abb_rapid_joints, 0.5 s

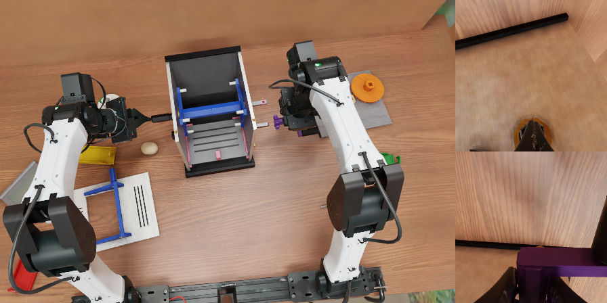R joints 5 116 107 -77 -7 92, 406 -191 162, 8 11 -99, -99 -7 -9, 17. L joints 4 110 89 -48 39 -91, 439 175 164, 31 -62 -72, 94 8 33, 0. Camera 54 -9 947, 34 -2 -94, -9 -100 -1
T_ROB_R: MoveAbsJ [5.3,115.7,106.9,-76.5,-7.0,91.9], vmax, fine, tool0;
T_ROB_R: g_MoveTo 16.7;
T_ROB_L: MoveAbsJ [4.4,110.0,88.8,-48.0,39.5,-90.9], vmax, fine, tool0;
T_ROB_L: g_MoveTo 0.0;

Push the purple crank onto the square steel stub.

T_ROB_R: MoveAbsJ [6.2,115.8,107.1,-77.2,-7.8,92.8], vmax, fine, tool0;
T_ROB_R: g_MoveTo 0.0;
